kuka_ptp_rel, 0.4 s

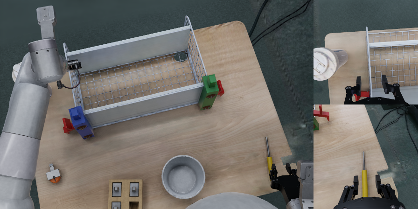R joints 11 74 -105 -123 48 -43 -72, 186 -316 95, 77 -17 -62, -21 -98 1, 34. L joints -60 28 52 -66 -115 62 65, 595 215 219, 35 -1 -94, -1 -100 0, 42. Camera 110 77 1217, 30 -8 -95, -25 -97 0

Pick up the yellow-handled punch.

R: PTP_REL {A1 0.12, A2 -3.99, A3 0.40, A4 5.40, A5 2.25, A6 -1.04, A7 1.54}
R: GRIP(34.4)
L: GRIP(43.3)
